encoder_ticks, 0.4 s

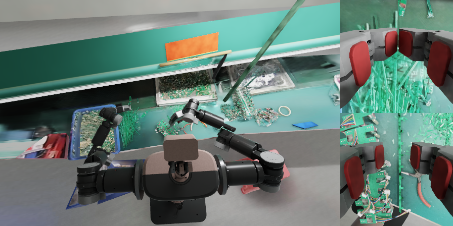R joints -44 119 -149 61 25 -90 -137, 451 -9 74, 16 24 -96, 40 -90 -16, 47. L joints -116 -81 120 -94 -10 81 -39, 615 374 48, 52 -10 -85, 5 -99 15, 10. Camera -112 32 1308, 47 -1 -88, -5 -100 -2
1550,3397,347,2746,2331,1026,492,47,732,1132,3415,979,1932,2970,1607,10

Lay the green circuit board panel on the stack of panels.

1506,3397,265,2870,2326,966,475,80,732,1132,3415,979,1932,2970,1607,10
